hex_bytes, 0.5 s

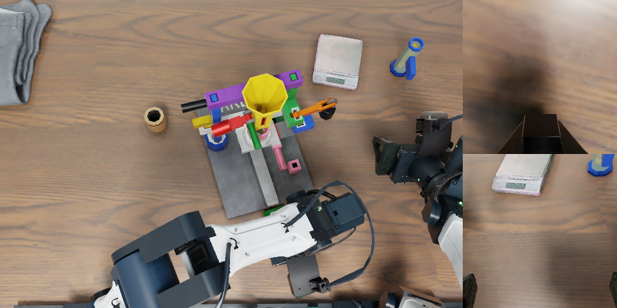R 322 815 307, -19 60 78, 98 19 10, 91. L 111 895 117, -1 100 -1, -96 -1 -29, 18. Camera 925, 0 95 33, 100 0 0

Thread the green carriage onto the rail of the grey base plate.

7106DF7E0A104699DB010800800800800800800FFF
